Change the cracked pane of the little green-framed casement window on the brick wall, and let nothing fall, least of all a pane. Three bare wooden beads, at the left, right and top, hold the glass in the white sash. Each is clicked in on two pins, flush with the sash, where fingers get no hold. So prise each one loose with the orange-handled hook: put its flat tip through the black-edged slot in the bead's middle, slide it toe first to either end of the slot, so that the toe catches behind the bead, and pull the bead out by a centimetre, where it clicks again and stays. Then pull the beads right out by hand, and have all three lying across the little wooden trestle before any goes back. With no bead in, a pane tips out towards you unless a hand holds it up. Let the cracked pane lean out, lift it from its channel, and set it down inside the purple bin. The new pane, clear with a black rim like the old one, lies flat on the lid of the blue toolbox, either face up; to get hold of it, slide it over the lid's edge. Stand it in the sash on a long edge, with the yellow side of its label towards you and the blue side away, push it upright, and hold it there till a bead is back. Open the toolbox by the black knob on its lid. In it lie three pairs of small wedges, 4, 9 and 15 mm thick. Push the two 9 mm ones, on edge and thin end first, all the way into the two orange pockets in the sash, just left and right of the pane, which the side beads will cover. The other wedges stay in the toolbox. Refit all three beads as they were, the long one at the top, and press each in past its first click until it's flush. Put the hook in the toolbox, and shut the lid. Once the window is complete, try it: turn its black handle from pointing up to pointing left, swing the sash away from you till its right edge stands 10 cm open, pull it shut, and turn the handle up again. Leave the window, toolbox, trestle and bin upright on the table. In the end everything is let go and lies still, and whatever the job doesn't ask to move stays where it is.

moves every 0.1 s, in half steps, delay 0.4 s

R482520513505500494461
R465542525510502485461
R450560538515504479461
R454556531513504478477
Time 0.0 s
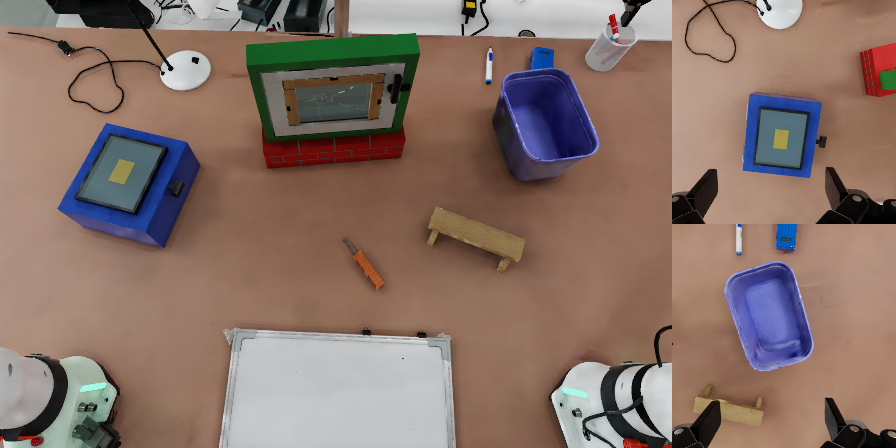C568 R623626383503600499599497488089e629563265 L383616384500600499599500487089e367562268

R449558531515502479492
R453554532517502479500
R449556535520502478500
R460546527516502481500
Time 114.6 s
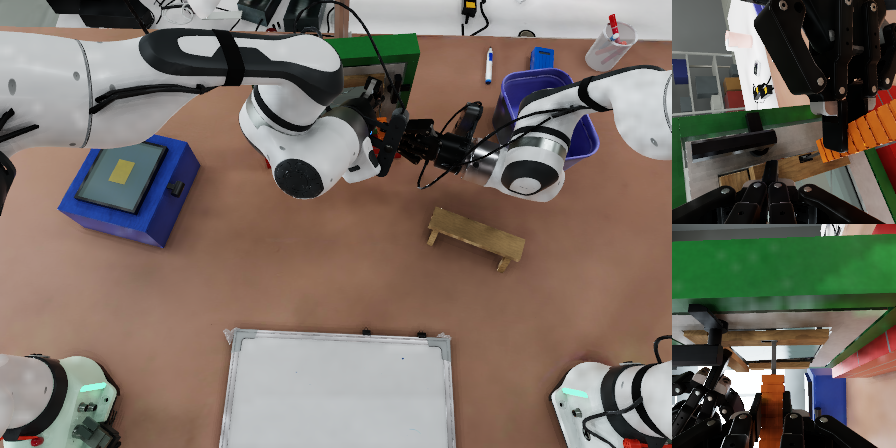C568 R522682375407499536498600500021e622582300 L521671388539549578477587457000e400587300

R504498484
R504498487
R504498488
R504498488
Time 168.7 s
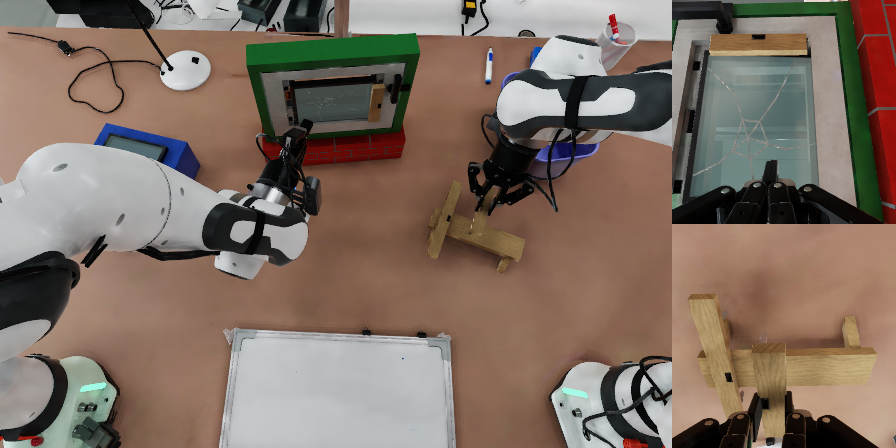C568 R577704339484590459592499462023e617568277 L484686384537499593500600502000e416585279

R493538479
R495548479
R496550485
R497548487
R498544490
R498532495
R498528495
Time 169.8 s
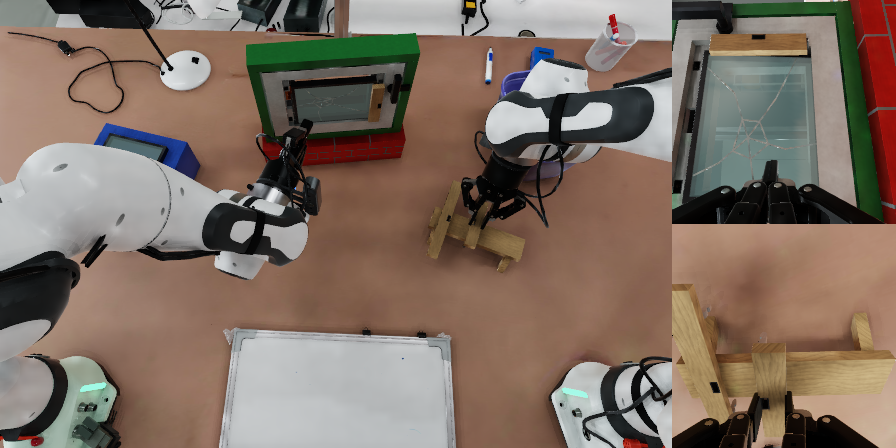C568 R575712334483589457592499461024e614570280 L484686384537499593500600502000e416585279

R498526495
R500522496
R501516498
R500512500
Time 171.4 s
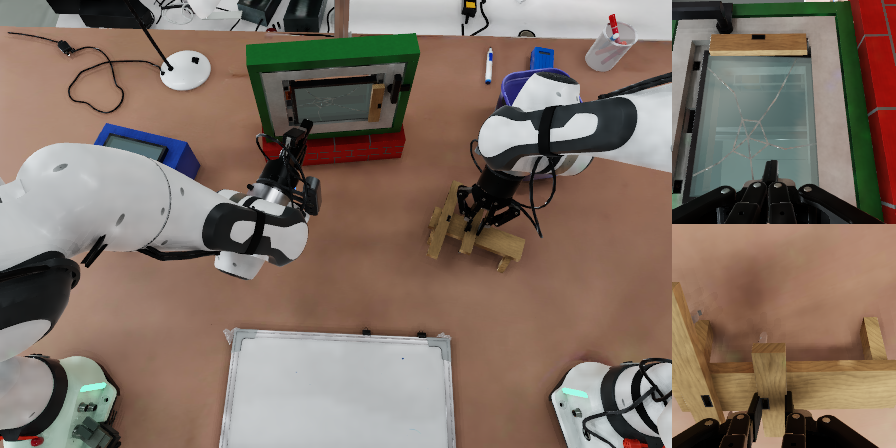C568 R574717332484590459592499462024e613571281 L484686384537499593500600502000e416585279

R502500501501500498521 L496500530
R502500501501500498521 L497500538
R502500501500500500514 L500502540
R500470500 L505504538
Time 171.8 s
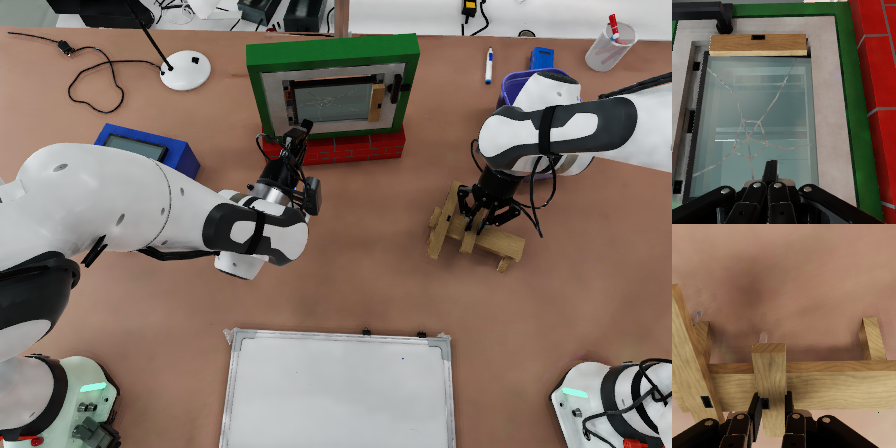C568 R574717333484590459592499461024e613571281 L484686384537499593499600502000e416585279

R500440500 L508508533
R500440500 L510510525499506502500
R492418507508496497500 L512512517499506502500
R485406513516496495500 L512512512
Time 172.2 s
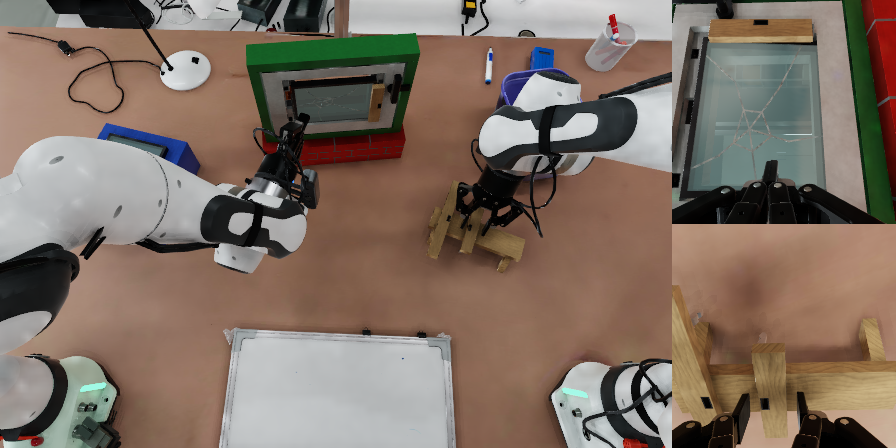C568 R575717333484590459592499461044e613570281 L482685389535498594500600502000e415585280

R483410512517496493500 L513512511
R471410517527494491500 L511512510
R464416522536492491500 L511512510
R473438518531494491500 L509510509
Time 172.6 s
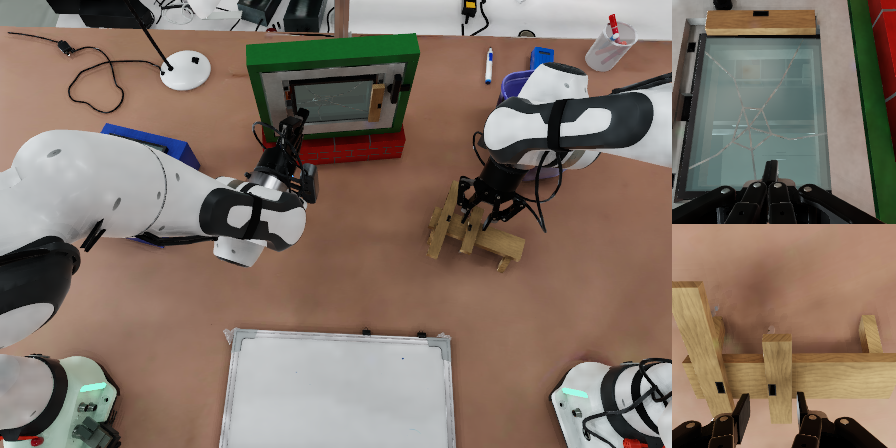C568 R573710335483591463593502462044e615568277 L482685391535499594500600502000e415585281

R467440522536492491500 L507508508
R465440525538492490500 L505504503e513508491
R475452523533494492500 Le512504488
R467444526537494494500
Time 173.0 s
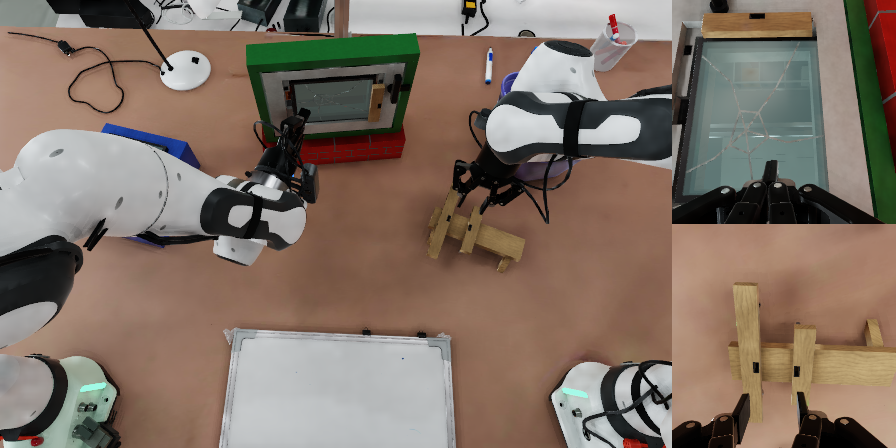C568 R567698340486596476594505466044e618565269 L483686391537499593498600502000e416586282

R464438531539492493500 L499496502
R474448525533494492500 L498496504
R467444526537494494500 L496496503
R462444532542492492500 L496496503
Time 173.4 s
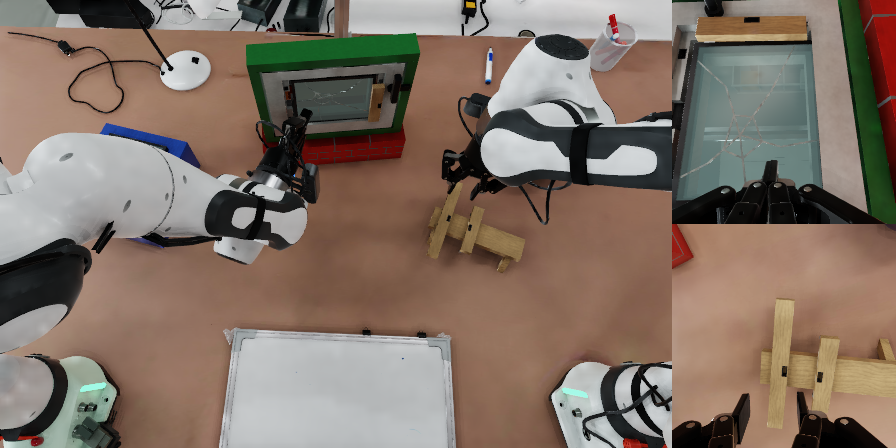C568 R561692345490599492596507472044e620563263 L484687392538499592499600501000e417587281

R455446540549492491500 L496496503
R448450541553490493500 L496496503
R444458541553490493500 L496496503
R445466544552490495500 L496496503
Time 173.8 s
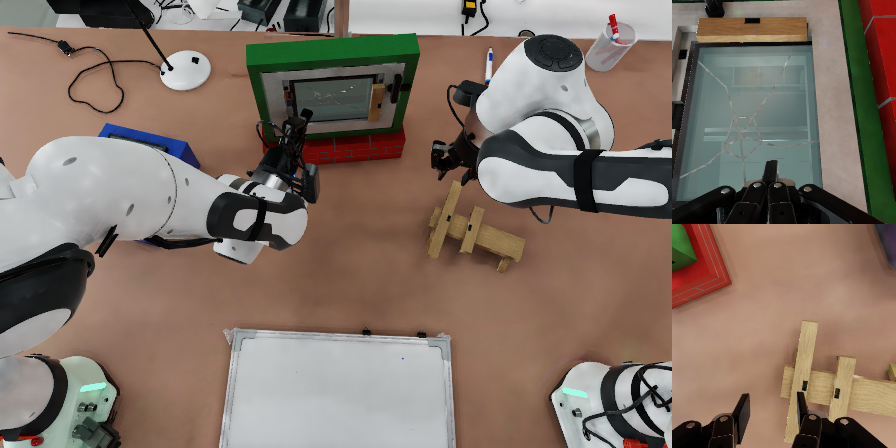C568 R555685351493599511597509478044e621562260 L484687392538499592499600501000e417587281

R446478547552490495500 L496496503
R445488553550490494500 L496496503
R441502560550490494500 L496496503
R435508568549490495500 L496496503e507502490
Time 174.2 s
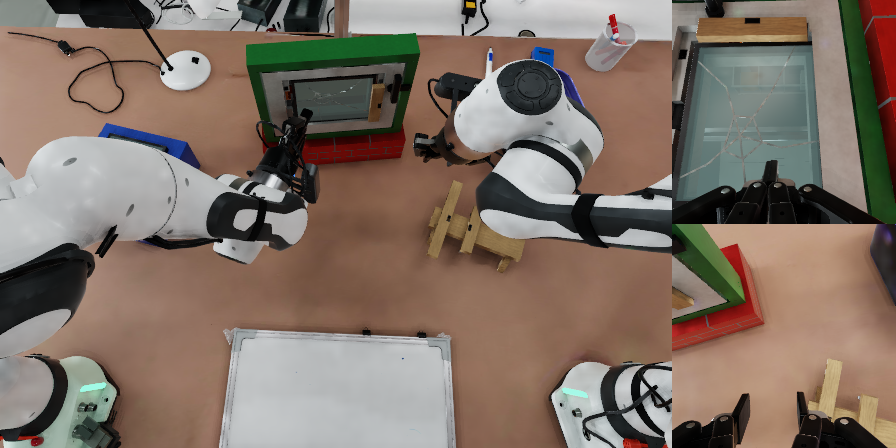C568 R546678357496593537599509487044e620562259 L484687392538499592499600501000e417587281

R430512574551490496500 L496496503e507502490
R427516575551490496500 L496496503
R429516572549492495500 L496498503
R431510566545494495500 L496500503
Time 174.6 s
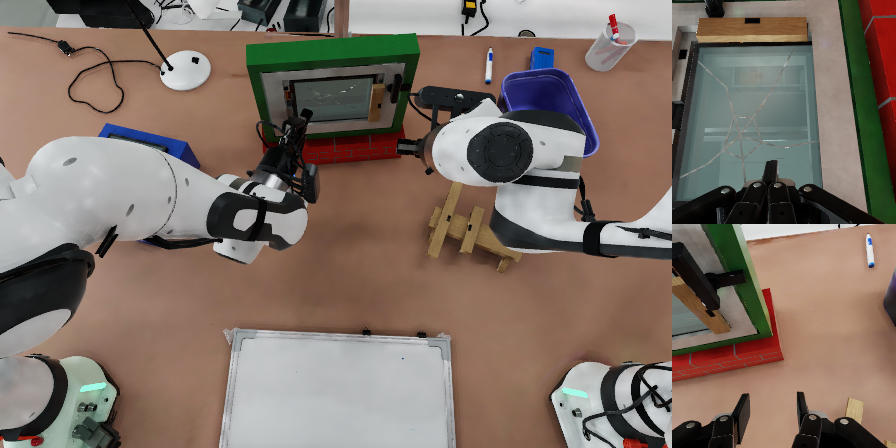C568 R539677362496580560600508496044e617563262 L484687392538499592499600501000e418587280

R438502558540494495500 L496502503
R453494546530496499500 L496502503
R462492541527496500500 L496502503
R468488538524498501500 L496502503
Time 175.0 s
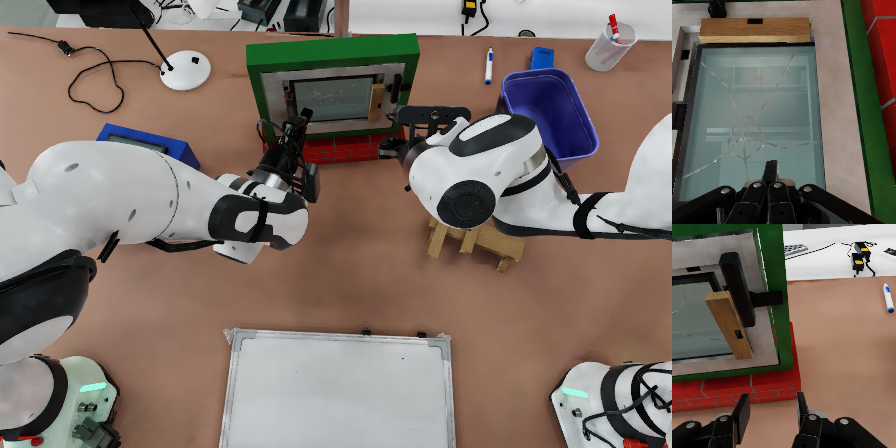C568 R531681370494564577600505504044e609567269 L484686392538499592499600501000e418587279

R471488535524498501500 L496502503
R471490532521498502500 L496502503
R470490530521498502500 L496502503
R470492530521498504500 L496502503
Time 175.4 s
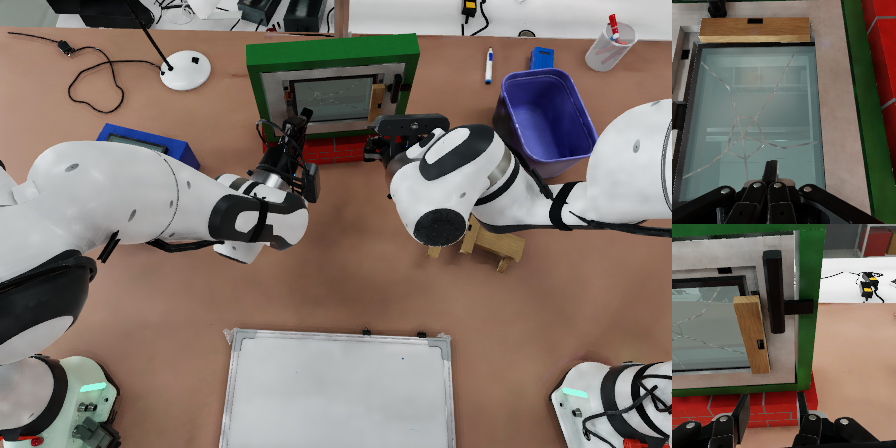C568 R526683374493555583600502507044e604570273 L484686392538499592500600501000e418587279

R470492530521498504500 L496502503
R473490527516498504500 L496502503
R478490522513498504500 L496502503e509504491
R483486521512500504500 L496502503e509504491
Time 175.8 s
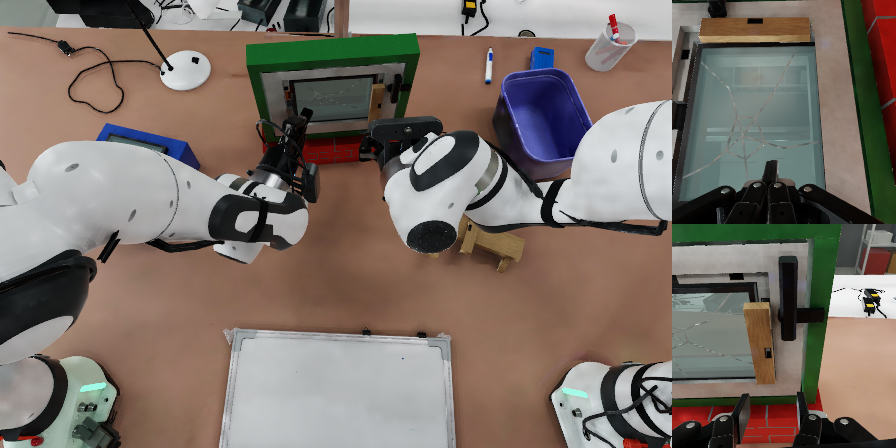C568 R524683377493549587600500509044e601572274 L484686392538499592500600501000e418587279

R487484518509500504500 L496502503
R488484516509500504500 L496502503
R486484515509500504500 L496502503
R489488513507500504500 L496502503
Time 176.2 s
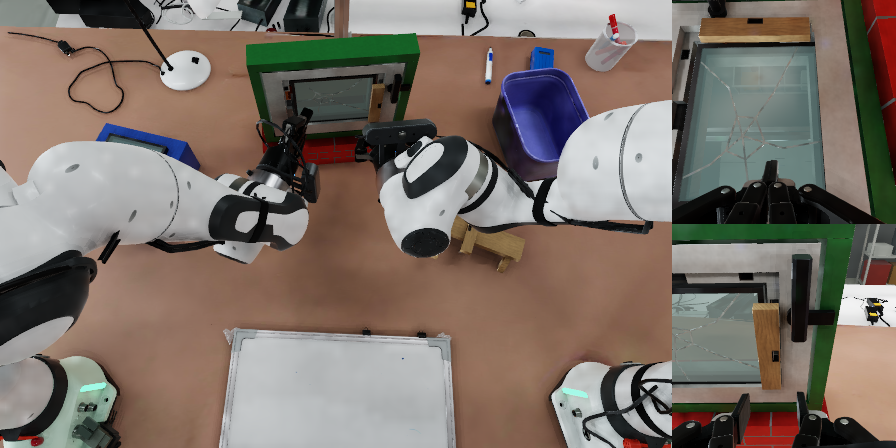C568 R522684378492546589600499510044e599573275 L484686392538499592499600501000e419587279

R491496509 L496502503
R497500505 L496502503
R500502504 L496502503
R504502502 L496502503
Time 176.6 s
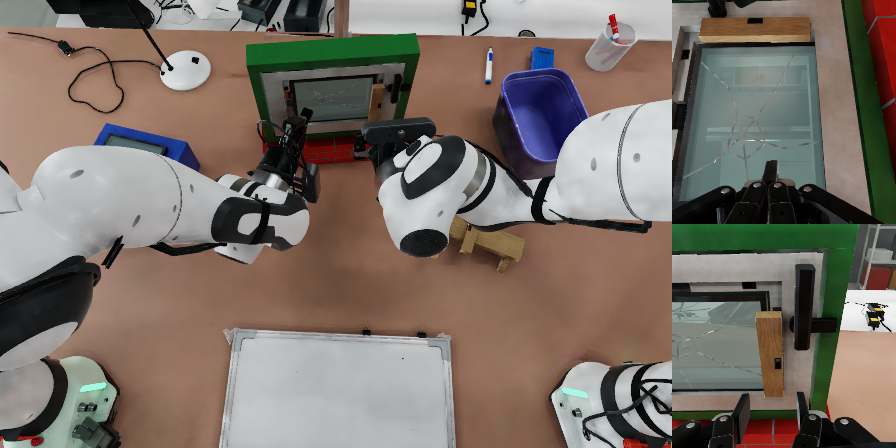C568 R521682379491542590600500510044e599573276 L484686392538499593500600501000e419588278

R504500502 L496502503
R504500500 L496502503
L496502503
L496502503
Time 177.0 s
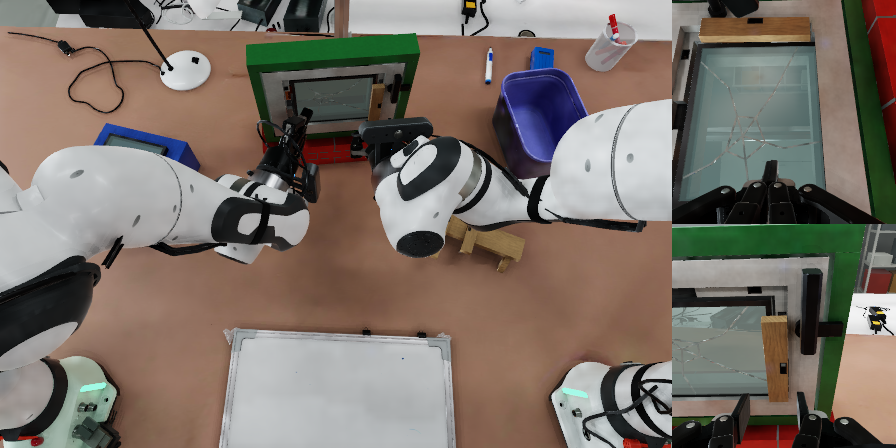C568 R520682380491542591600500510044e598574276 L484686392538499593500600501000e419588278

L496502503
L496502503
R499498515 L496502503
R499498529 L496502503
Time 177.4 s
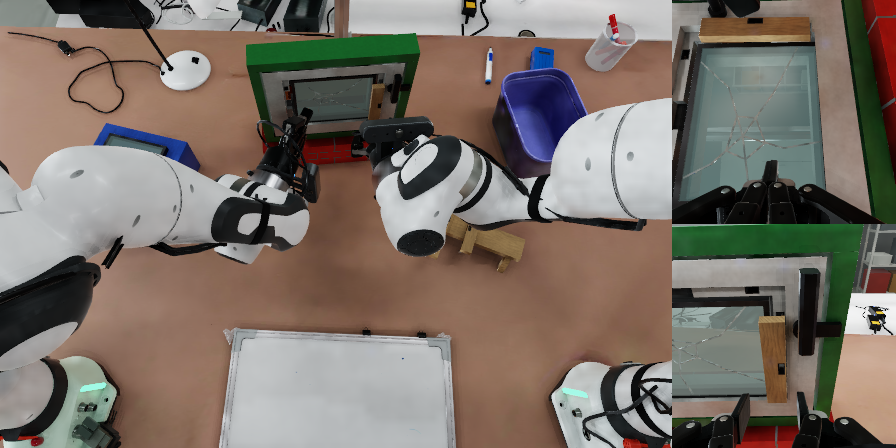C568 R521682380491542591600500509044e598574277 L484686392538499593500600501000e419588278

R497498538 L496502503
R495502533 L496502503
R492506530 L496502503
R491508527 L496502503
R492508525 L496502503
R493506523 L496502503
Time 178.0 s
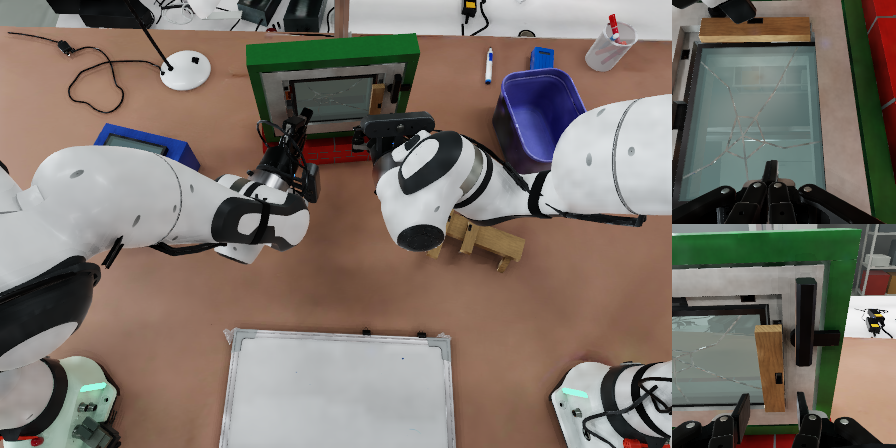C568 R521681384492541591600501508044e598574278 L484686392538499593500600501000e419588278

R493506523 L496502503
R493506523 L496502503
R493504523 L496502503
R494504517 L496502503
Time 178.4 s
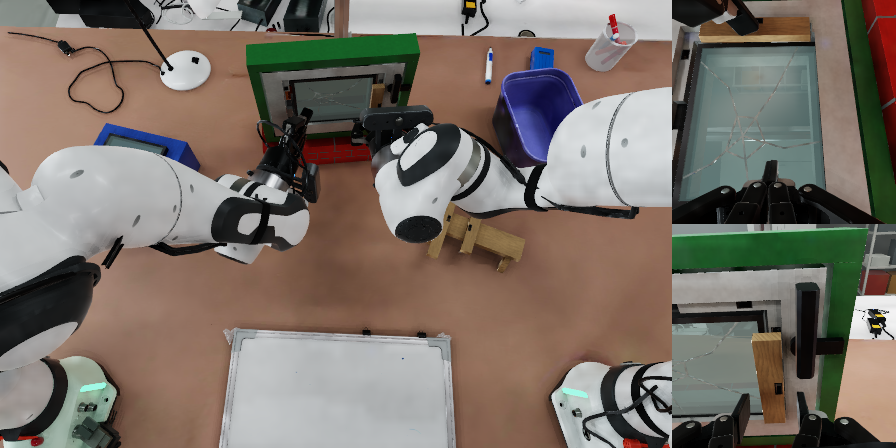C568 R521681387492541591600502508044e598575279 L484686392538499593500600501000e419588278

R494504513 L496502503
R496506509 L496502503
R495506506 L496502503
R496504504 L496502503
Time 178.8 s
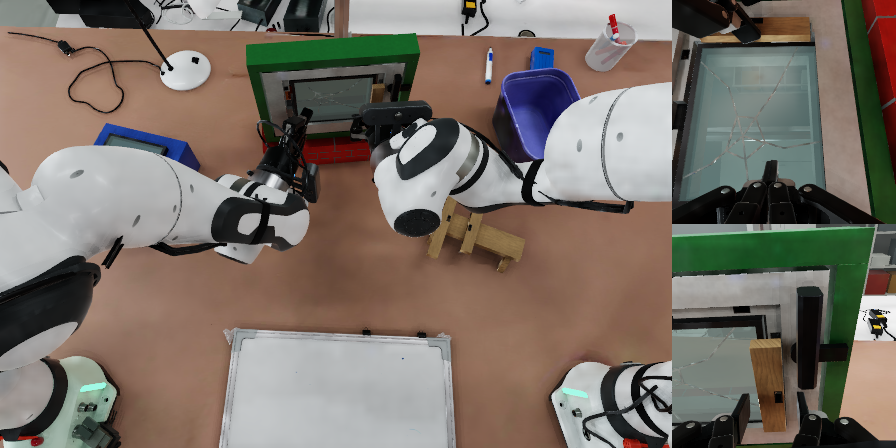C568 R520681389492541591600502508044e597576280 L484686392538499593500600501000e419588278

R496504504 L496502503
R497502505 L496502503
R498502504 L496502503
L496502503
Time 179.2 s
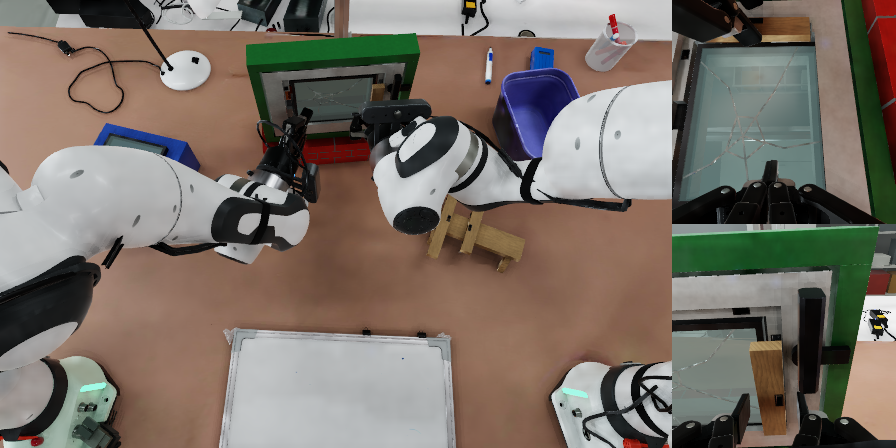C568 R520682390492541591600502508044e597576281 L484686392538499593500600501000e419588278

R496502498 L496502503
R497500496 L496502503
R497500496 L496502503
L496502503
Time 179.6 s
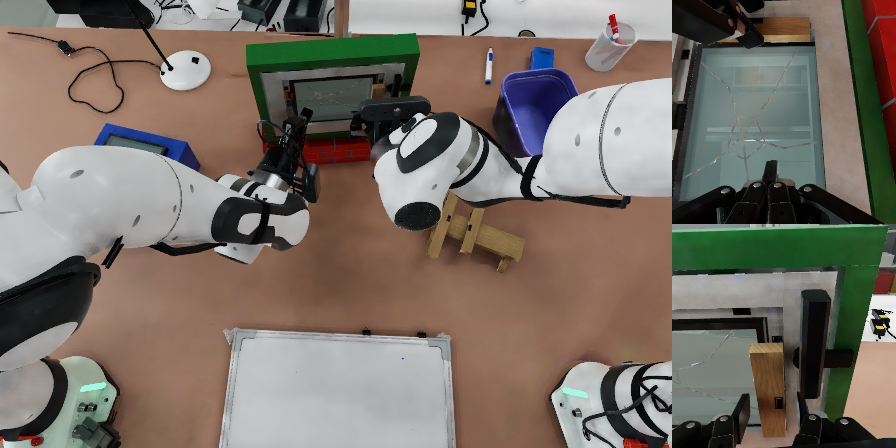C568 R520682391491542590600500510044e597577281 L484686392538499593500600501000e419588278

L496502503
L496502503
L496502503
L496502503
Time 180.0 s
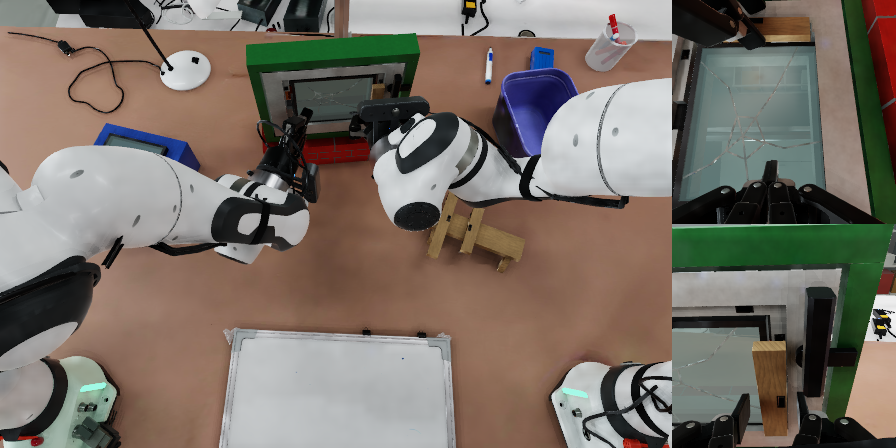C568 R520682390491542590599500510044e597577281 L484686392538499593500600501000e419588278

R503498499502502501460 L496502503
R503498499502500501460 L496502503
R503498499502500501460 L496502503
R503498499502500501471 L496502503
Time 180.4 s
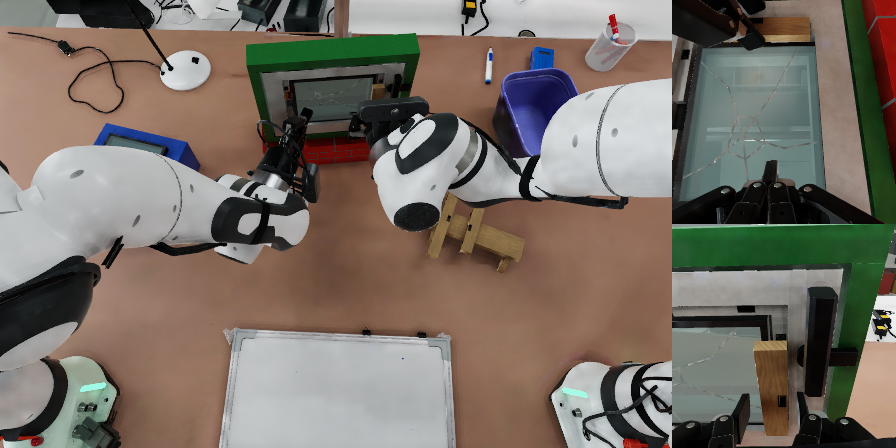C568 R520682390491542590599500510044e597577281 L484686392538499593500600501000e419588278

R503498499502500501477 L496502503
R503498499502500501477 L496502503
R503498499502500501477 L496502503
L496502503
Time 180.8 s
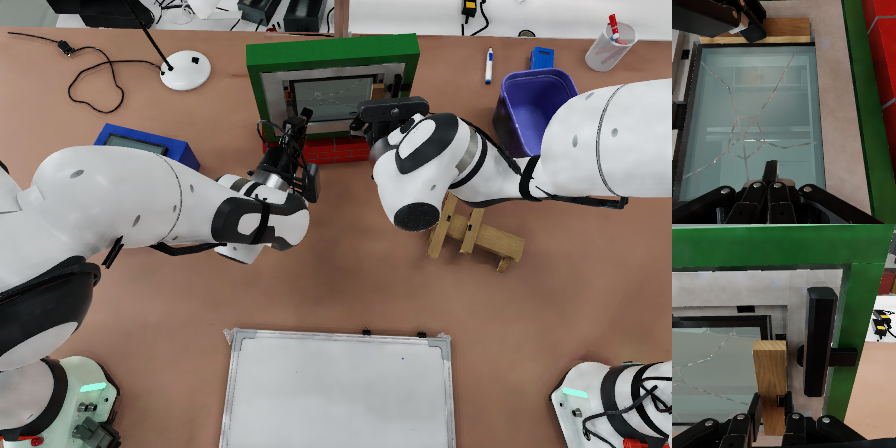C568 R520682390491542590599500510023e597577281 L484686392538499593500600501000e419588278

L496502503
L496502503
L496502503
L496502503
L496502503
R504498484 L496502503
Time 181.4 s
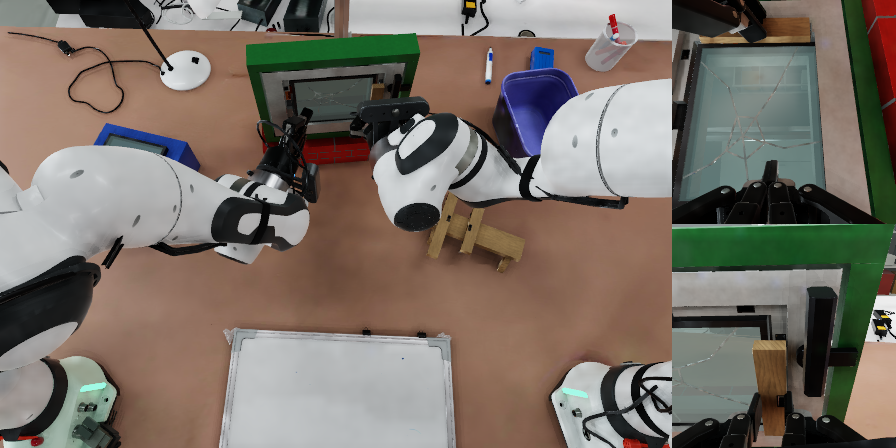C568 R520682390491542590599500510023e597577281 L484686392538499593500600501000e419588278

R504500469 L496502503
R507500454 L496502503
R509500442 L496502503
R511500419 L496502503
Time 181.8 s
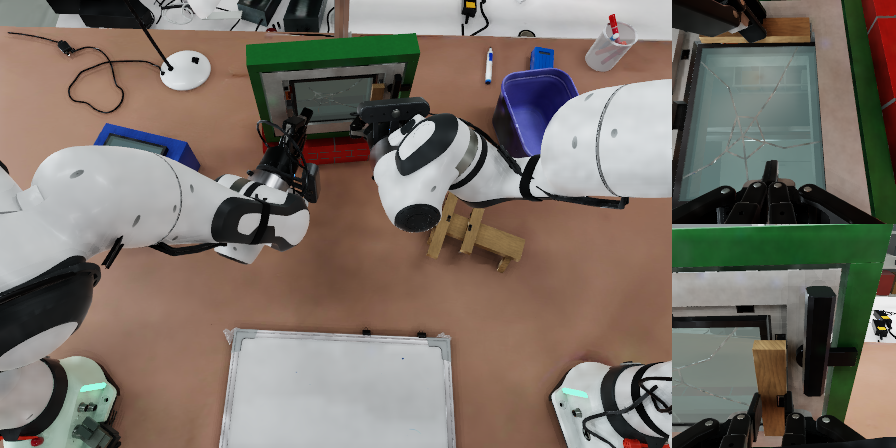C568 R520682390490541591599500510023e596577281 L484686392538499593500600501000e419588278

R512498403 L496502503
R526496394483504503490 L496502503
R540494393473508505490 L495502502
R537490422474508503490 L495502502
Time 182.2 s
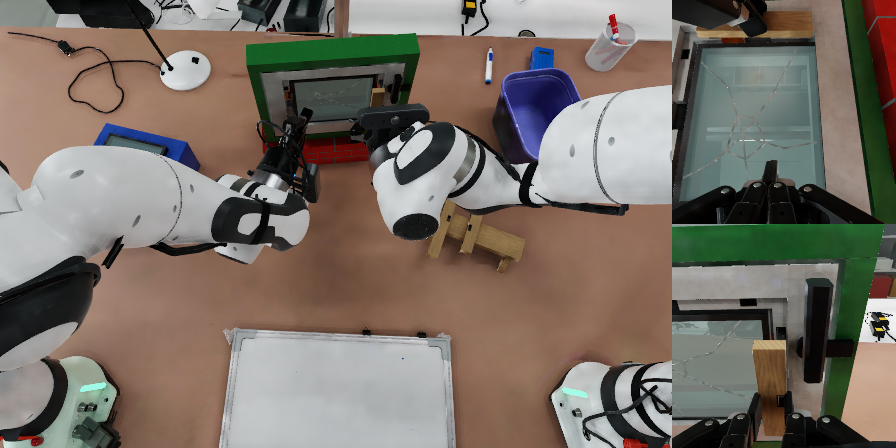C568 R520683386491540591600500510023e597576279 L484686392538499593500600501000e419588278

R541488436467506504490 L495502502
R545492444458506504490 L495502502
R550498444449506504490 L495502502
R554496449446506505490 L495502502
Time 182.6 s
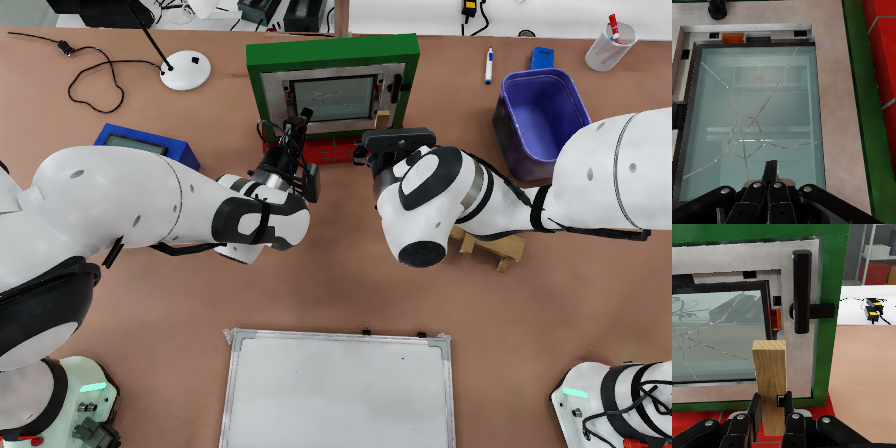C568 R523684372493546588600504507023e600572273 L484686392538499593500600501000e419588278

R554494449447506507490 L495502502
R551492447448506510490 L495502502
R547490445447506512490 L495502502
R545490444449504513490 L495502502
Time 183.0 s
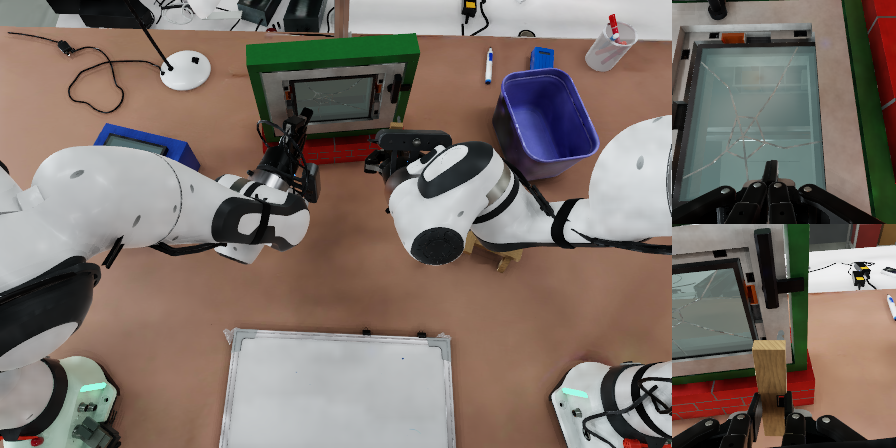C568 R529685365497564577600506500023e607568269 L484686392538499593500600501000e419588278

R543486445451504514490 L495502502
R543484450453504514490 L495502502
R542482452454504515490 L495502502
R542482456456506516490 L495502502
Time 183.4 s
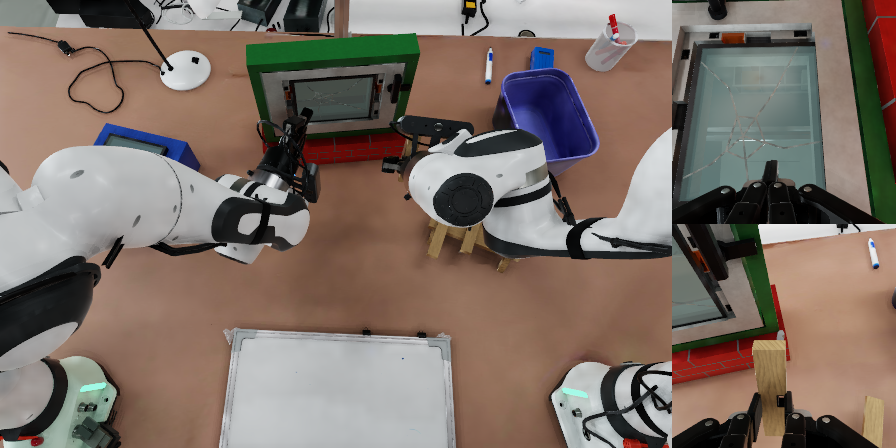C568 R538687357499582557599507490023e613565265 L484686392538499593500600501000e419588278

R547482459457506514490 L495502502
R547484459456506512490 L495502502
R549486460455506514490 L495502502
R549488460455506514490 L495502502
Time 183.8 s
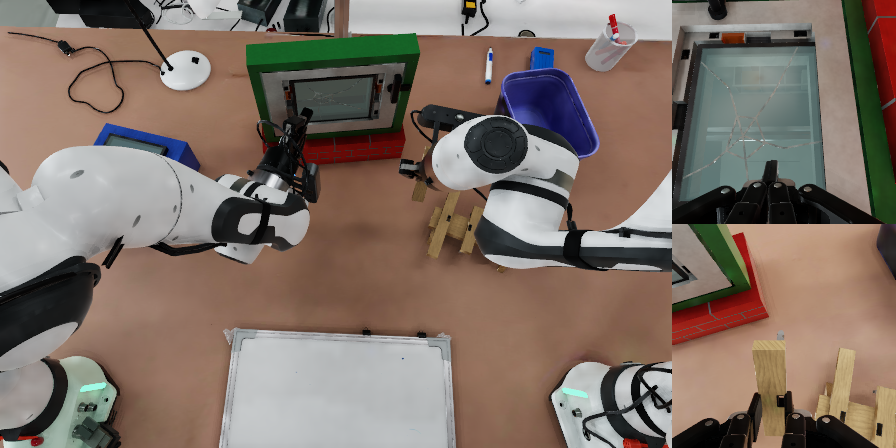C568 R545688349497594533598509483023e618563260 L484686392538499593500600501000e419588278

R554492464456508516490 L495502502
R558496469456508516490 L495502502
R561502477461508516490 L495502502
R563508485462506517490 L495502502
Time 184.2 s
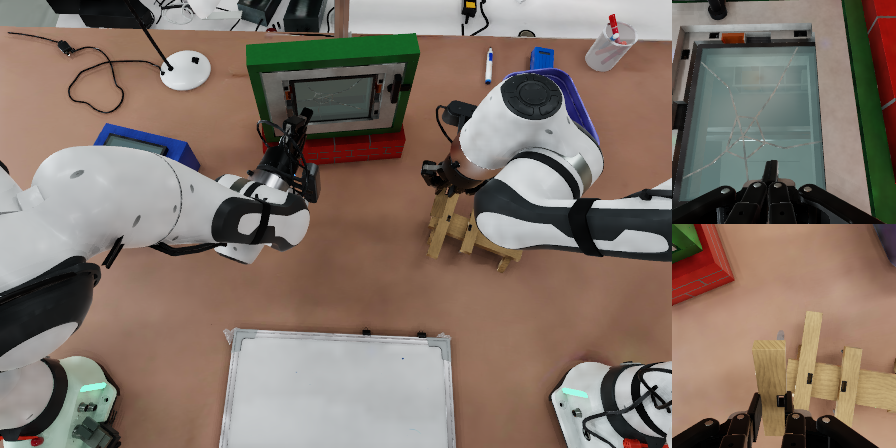C568 R555690341496600508597506474023e622562258 L484686392538499593500600501000e419588278

R555508496471506517490 L495502502
R558516504475504514490 L495502502
R560526510479504514490 L495502502
R559532512480504513490 L495502502
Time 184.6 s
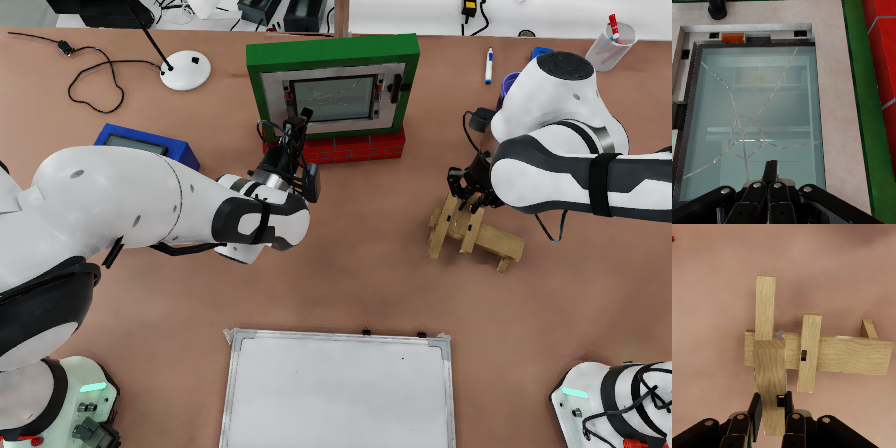C568 R567692333493598484595502468023e624562258 L484686392538499593500600501000e419588278

R543528517487504513490 L495502502
R537524520489504513490 L495502502
R527518522492502512490 L495502502
R522514522492502512490 L495502502
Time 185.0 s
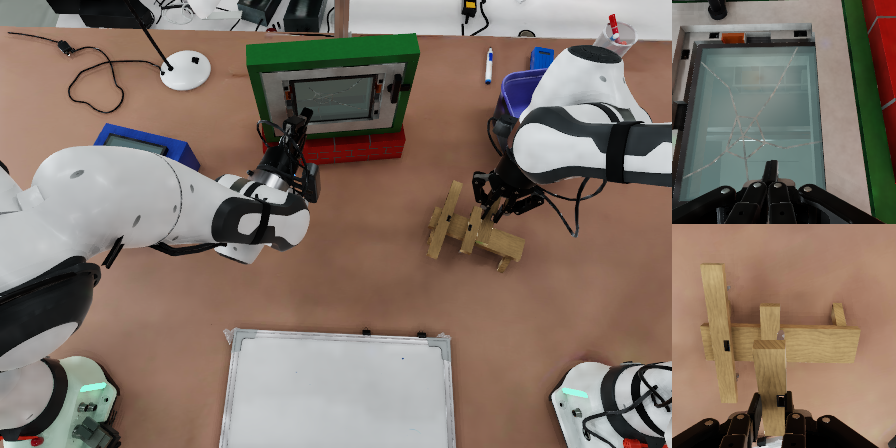C568 R579696330489595470594499465023e625562261 L484686392538499593500600501000e419588278

R519510525495502511490 L495502502
R514508529496502512490 L495502502
R509506531498500513490 L495502502
R505504531498500513490 L495502502
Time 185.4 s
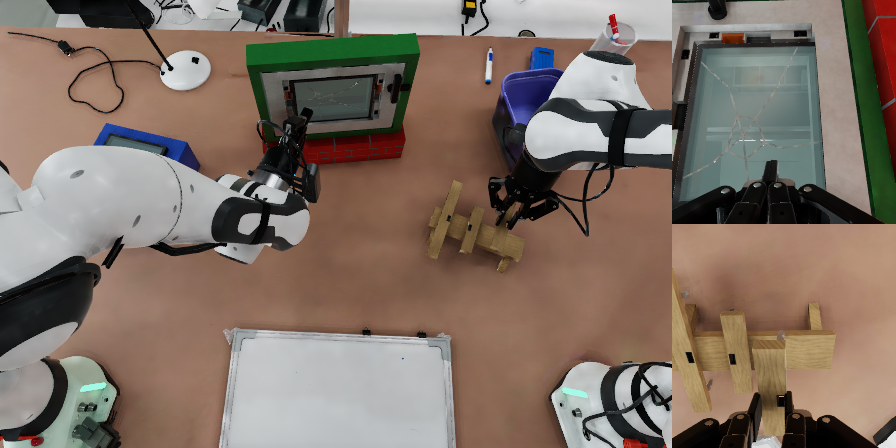C568 R586700329488592463593497463023e625563264 L484686392538499593500600501000e419588278

R504504533499500511490 L495502502
R504504533499502511490 L495502502
R503504535499502511490 L495502502
R498502535501500512490 L495502502
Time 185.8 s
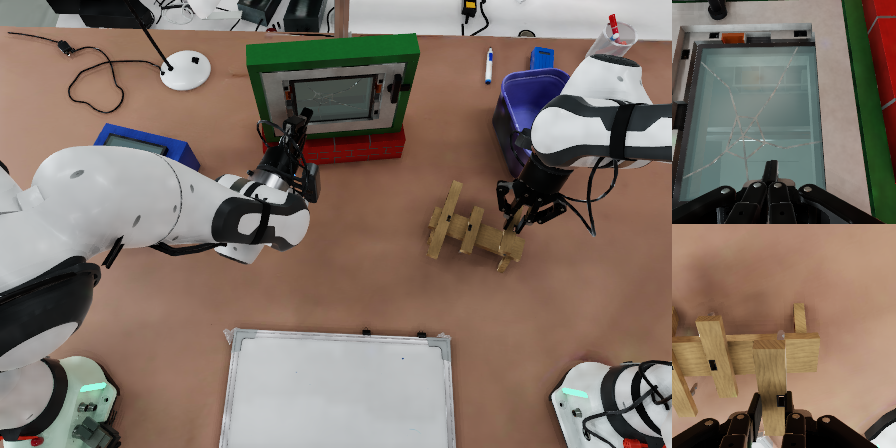C568 R590702328487591460592497462023e624563266 L484686392538499593500600501000e419588278

R496498536504500511490 L495502502
R491496536504500511490 L495502502
R488494534504500511490 L495502502
R488494534505500512490 L495502502
